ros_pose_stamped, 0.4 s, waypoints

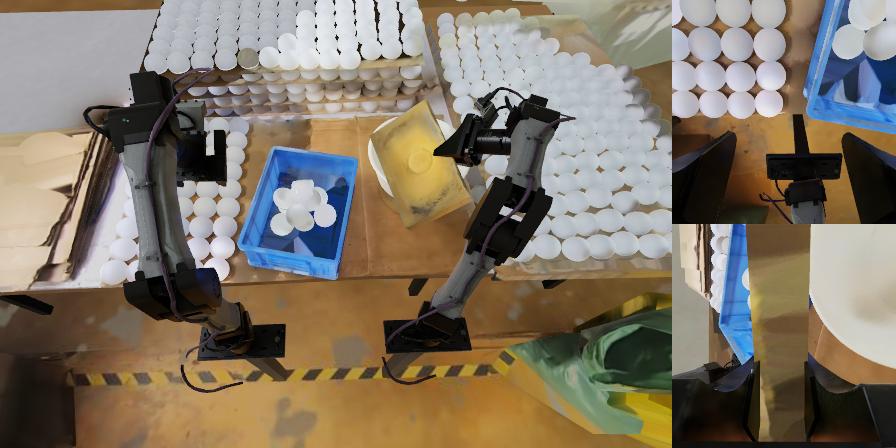R 381 -269 253, 49 74 -46, 15 -59 -79, 28. L 273 274 313, 46 -1 -89, -2 -100 0, 87. Camera -180 11 911, 49 -2 -87, -4 -100 1
right_pose: {position: {x: 0.3811, y: -0.2685, z: 0.2528}, orientation: {x: -0.852, y: 0.050, z: -0.263, w: 0.450}}
right_gripper: {position: 0.0280}
left_pose: {position: {x: 0.2733, y: 0.2736, z: 0.3126}, orientation: {x: 0.972, y: -0.008, z: 0.235, w: 0.002}}
left_gripper: {position: 0.0870}

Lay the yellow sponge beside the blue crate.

right_pose: {position: {x: 0.3027, y: -0.2459, z: 0.2737}, orientation: {x: -0.878, y: -0.044, z: -0.295, w: 0.375}}
right_gripper: {position: 0.0179}
left_pose: {position: {x: 0.2733, y: 0.2736, z: 0.3127}, orientation: {x: 0.972, y: -0.008, z: 0.235, w: 0.002}}
